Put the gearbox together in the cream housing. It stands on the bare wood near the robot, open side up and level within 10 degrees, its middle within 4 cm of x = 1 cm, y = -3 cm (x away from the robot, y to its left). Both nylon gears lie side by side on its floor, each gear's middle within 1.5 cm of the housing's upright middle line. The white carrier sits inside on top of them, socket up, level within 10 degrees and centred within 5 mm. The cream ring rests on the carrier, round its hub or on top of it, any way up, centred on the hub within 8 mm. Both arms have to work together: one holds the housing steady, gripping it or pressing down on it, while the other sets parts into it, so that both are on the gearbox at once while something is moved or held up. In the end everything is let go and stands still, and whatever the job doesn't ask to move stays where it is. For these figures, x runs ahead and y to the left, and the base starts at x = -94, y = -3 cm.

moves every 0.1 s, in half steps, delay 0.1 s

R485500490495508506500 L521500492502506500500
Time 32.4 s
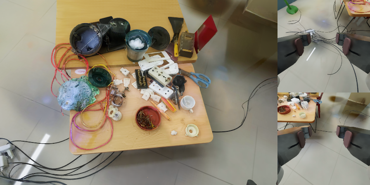C563 R628670252494568573600499509101e651612092 L415689215490568572599503511102e428615051 E500547

R476504479493518511500 L541498488504512498500
R441500464486534523500e438500512 L579500470506524499500
R419504446479546532500e413494521 L609498457508534497500
R403496444478548534500 L626504446508538497500
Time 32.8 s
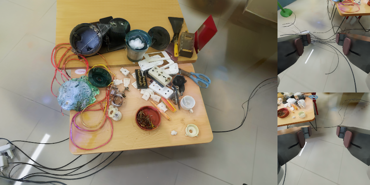C563 R618670244500575566598514485101e639611094 L430689210503565576600501495102e423614045 E500547

R399500442478552536500 L626502448510540497500
R401500444478550536500 L628504447510540497500
R405502444478548534500e442474536 L624504444508538499500
R405502444478550536500e458472540 L617500436506538497500
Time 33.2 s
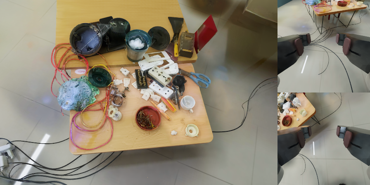C563 R597670231501585552578532446101e618606100 L457689199526559576595500467102e409609036 E500547

R409500444476550534500 L604496430506536497500e409464501
R403500442476552536500 L595494415504538498500
R399502441476552536500e477476532 L595492401502542500500
R406504440476552536500e501484532 L593490397502540500500
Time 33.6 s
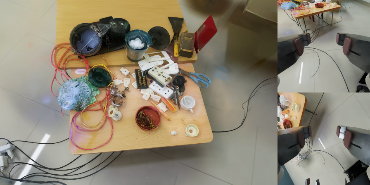C563 R576670219495593536540535416101e608600107 L478687183548556568582500443102e391602037 E500547

R413502443478552534500 L593490395502540500500
R410504440476550536500 L591488399502540498500
R406504438474550536500e507498509 L586488404502538498500
R410504440476552536500e512504499 L562492428502528500500
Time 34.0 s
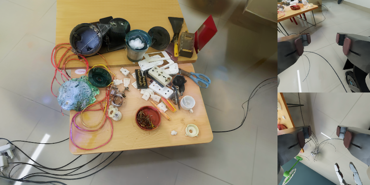C563 R556670206481595523496523403101e607598110 L498685161565555552563500422102e378594044 E500547

R414506441476552534500 L541494452502518500500
R416508441476550534500 L520496478500510500500
R414506441476548534500e512520465 L507496493e491492513
R425510444479546530500e517524457
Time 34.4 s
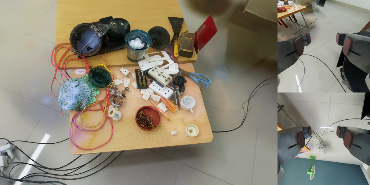C563 R537669194464592518456500410101e608600106 L504685155570555547556500417102e374591049 E500547

R435514447481544528500
R470520463486528519500
R498524478491514511500e540520484
R515522493495508506500e556518506
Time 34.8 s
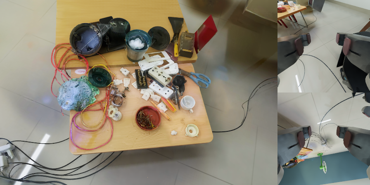C563 R528671187455587518439484422101e610604098 L503685155570555547556500417102e374590050 E500547

R524522500
R516514502
R506506501e514502503
R504504498e512502505
